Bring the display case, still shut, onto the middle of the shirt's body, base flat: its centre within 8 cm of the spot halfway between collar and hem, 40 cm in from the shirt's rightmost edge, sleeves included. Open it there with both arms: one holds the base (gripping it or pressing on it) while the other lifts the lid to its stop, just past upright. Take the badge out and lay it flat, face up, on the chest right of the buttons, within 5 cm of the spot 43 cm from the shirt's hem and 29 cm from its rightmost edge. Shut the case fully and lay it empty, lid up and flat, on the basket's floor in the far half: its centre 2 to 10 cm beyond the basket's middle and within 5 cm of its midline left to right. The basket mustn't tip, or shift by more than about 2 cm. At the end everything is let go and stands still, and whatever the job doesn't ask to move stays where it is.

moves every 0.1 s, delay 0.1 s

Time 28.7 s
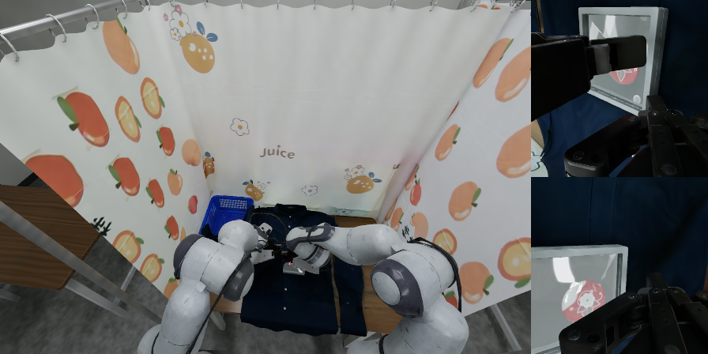C546 R522774369448585499415448504000e590634300 L525783382566575497425567505001e469645310

R506497502
R505498501
R504498499
R504498498
R504499498
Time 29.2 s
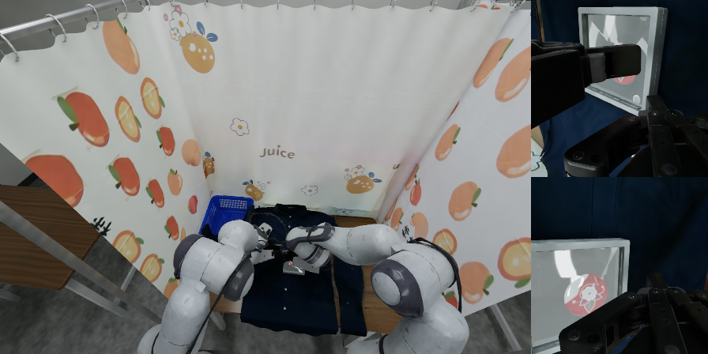C546 R523774370449586501414449505000e590634300 L525784382566575497425566505001e469645310

R503500497
R502501495
R501501495
R501501496
R501500498
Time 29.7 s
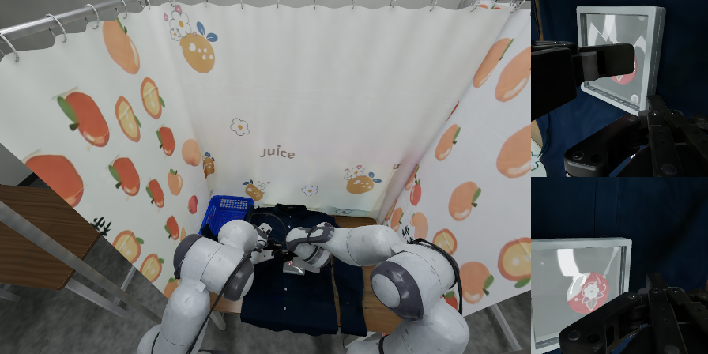C546 R524773370450587501413450504000e589634299 L525784383566575497425566505001e469645311

hold
hold
hold
hold
R500502500499501493534 L496500501500502500500
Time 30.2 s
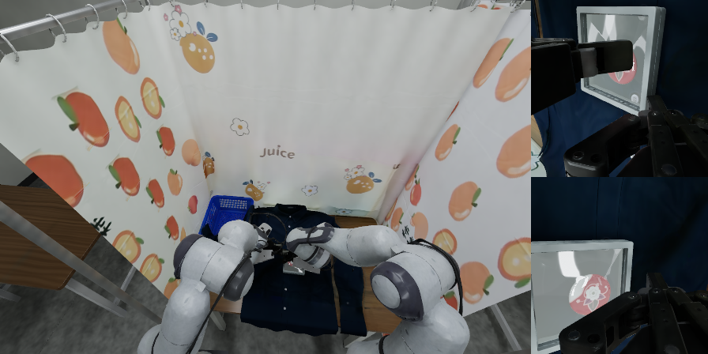C546 R524773369451587501413451504000e589633298 L525784383566575497425566505001e468645311

R501504500499502486534 L493501501500504501500
R499506499499504480532 L489501502499506501500
R496505500501504477518 L487502501499508501500
R495504501502505477505 L490502500499508501500
R496504503502505478500 L493502499499506500500
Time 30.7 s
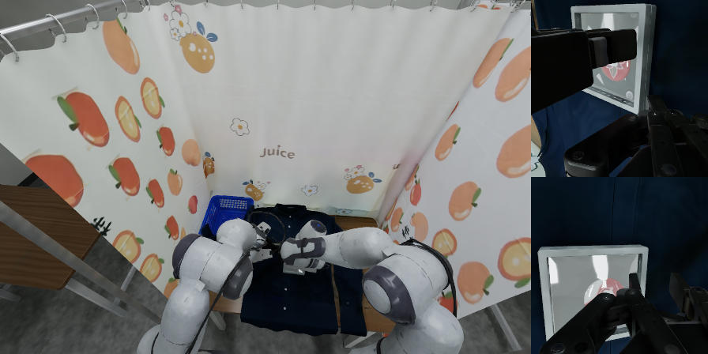C546 R526776368471596498404471508034e583633297 L522784384565575496425566507001e468645311

R497505504501504478500 L497503498499505500500
R499507504500504478500 L498503497499505500500
R498511506499503485500 L499503497498504500500
R496514506499501493500 L499503497498504500500
R495518506 L498503498499503500500
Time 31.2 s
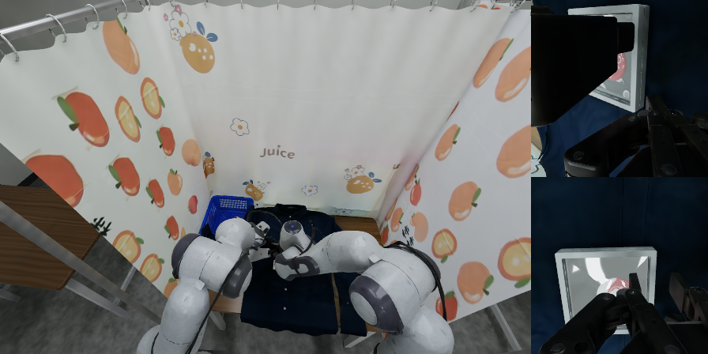C546 R526776367499600501401499513034e575633294 L522784384565575494425566508001e467645312

R497519507 L498502499
R496521507
R494521507
R492522507
R491520507
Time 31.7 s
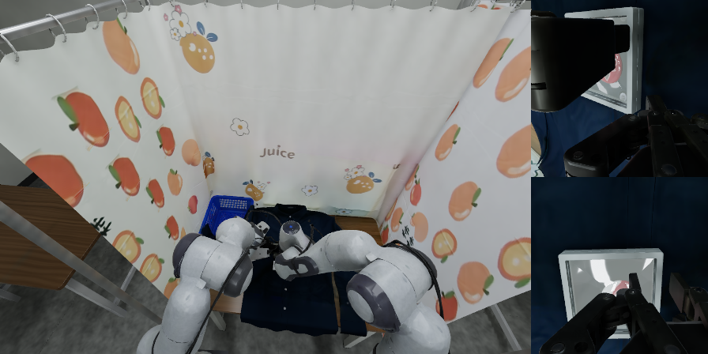C546 R528778367501600500401501514034e574633295 L521784383565575492425566509001e467646312

R490518507
R490516507
R490514507
R491513507
R491512507
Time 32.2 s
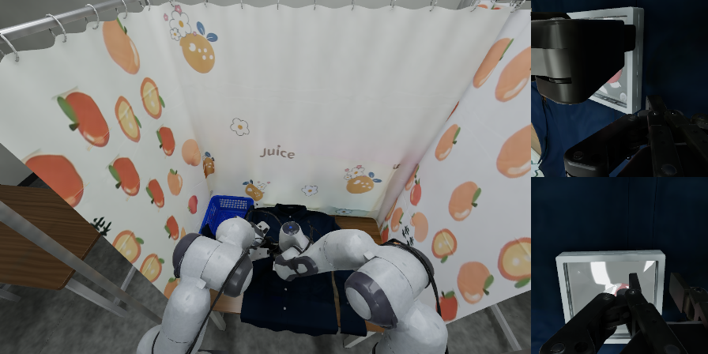C546 R527780367501600499401501513034e574635297 L521784383565575492425566509001e467646312

R492512506
R495510504
R497506503
hold
hold
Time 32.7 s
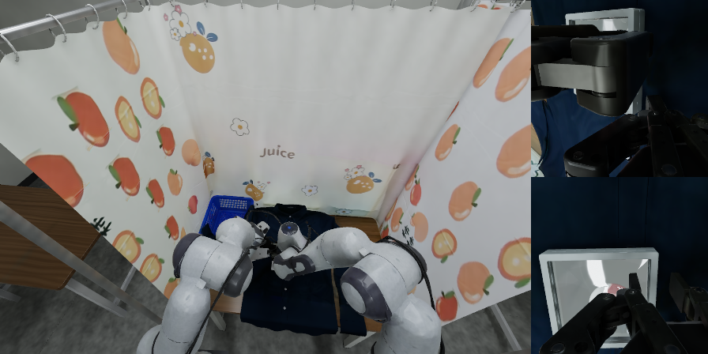C546 R525783369500600500401500513034e573637300 L521784383565575492425566510001e467646312

R501501498
R501500498
R501500498
R501500498
R501500498
R501500498
R501500498
R501500498
R501500498500500500486 L504501499
R501500498500500500486 L507503499
R501500498500500500467 L510503499
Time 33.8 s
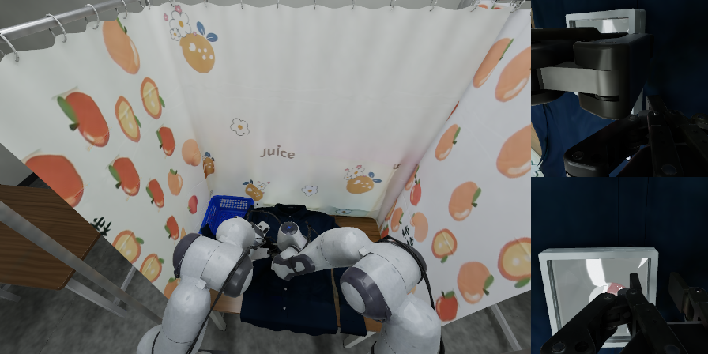C546 R525783369500600500401500513027e573637300 L521784383565575491425566510001e468646312

R500501497500500500480 L512503499
R500500497500500501481 L513503501
R501498497500500502493 L513503502
R502498497500500502493 L511503504
R502497497500500503493 L508503505
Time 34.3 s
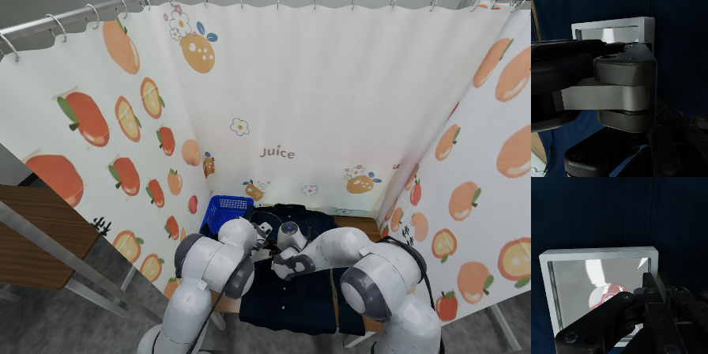C546 R525783369499600500401499513008e573637300 L524784381565575490425566512001e469646312

R502495497500501505493 L508503505
R502493497500501507493 L508503505
R503490497500501510493 L508503505
R503488497500502512493 L508503505
R504485497501502512493 L508503505
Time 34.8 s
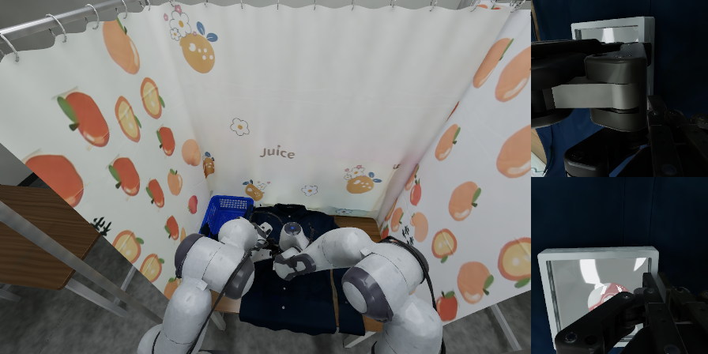C546 R525783369494600501401494511008e574636300 L524785382565576491425565512001e469646312

R503483496501502512493 L507503504
R502482496501501512493 L506503503
R501481495501501512493 L503503502
R499483496501501509493 L502503502
R498486496501502506493 L501502501
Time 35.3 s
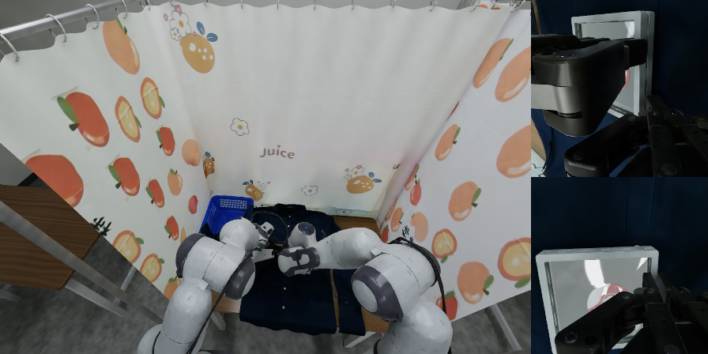C546 R527780369482598501402482511008e579635299 L526785383565576492425566510001e469646312

R497488497501502504493
R496489497501502503493
R496489497501501503493 L498498500
R496489497501502503493 L498498500
R497489497 L498498499
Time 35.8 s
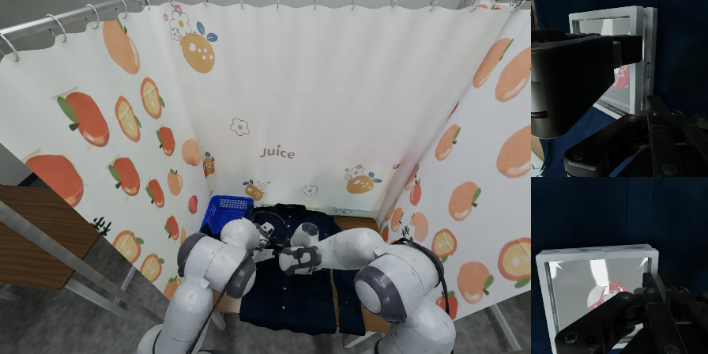C546 R527779369479598502403479512008e580634298 L527786383565575492425566509001e470647313

R498491498 L499498498
R499494499 L499498498
R499497499 L499498498
L500498498
L500498498
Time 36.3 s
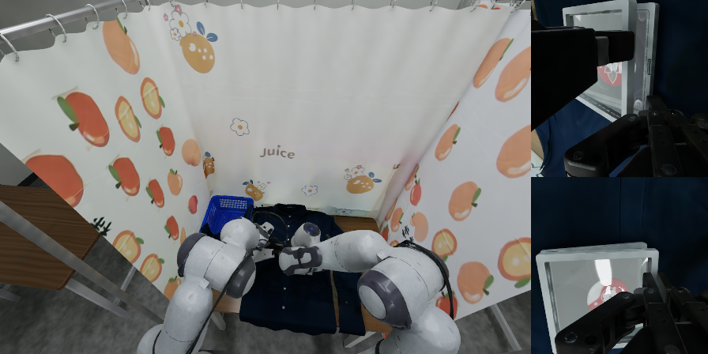C546 R526776368477597503404477513007e581632295 L526786383565575492425566509001e470647313

R499502500 L500498498
L500498498
L500498498
L499498498
L499498498
L499499498
L499499498
L498500498
L498500498
R500501502 L498500498
R500501502 L498500499
R500501502
R500501502
R500501502
R500500503
R500500503
R501500502
R501500502
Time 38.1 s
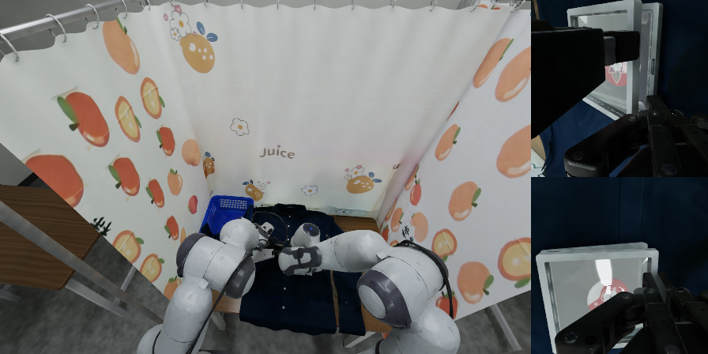C546 R526777368477597503404477513008e580633295 L527785383566575492425566509001e469647312

hold
hold
hold
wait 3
R501497499500499502493
R503493499500499505493
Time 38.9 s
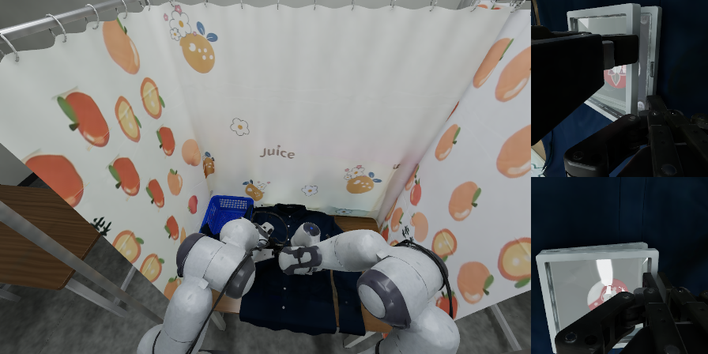C546 R526777368477597503404477513008e581633296 L527785383566575492426566509001e469647312

R504489499501499509493
R507485499502500513493
R510483498502500515493
R512482496503500515493 L502501498
R514481495503499514493 L503501498
